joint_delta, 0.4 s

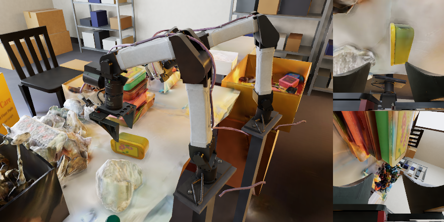R joints 42 99 80 -16 22 -76, 423 23 225, 81 22 -54, 51 16 84, 71. L joints 18 97 79 -63 -2 0, 287 328 117, 12 7 -99, 32 -95 -3, 86. Camera -267 728 589, 57 -65 -51, -75 -66 0

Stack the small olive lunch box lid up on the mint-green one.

R420376386542432436501 L471482521482497469501
